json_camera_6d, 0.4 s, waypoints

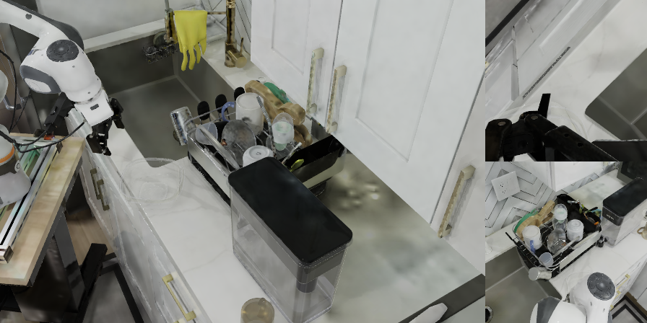R -348 -55 1533, 16 57 81, 26 -81 52, 85. Camera 1106, 1 -73 -68
{"arm": {"position": [-0.348, -0.055, 1.533], "rotation": [-0.950, -0.128, 0.283, 0.264, -0.813, 0.519], "gripper": 0.085}}

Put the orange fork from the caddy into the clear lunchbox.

{"arm": {"position": [-0.316, -0.053, 1.500], "rotation": [-0.953, -0.072, 0.294, 0.232, -0.798, 0.556], "gripper": 0.041}}
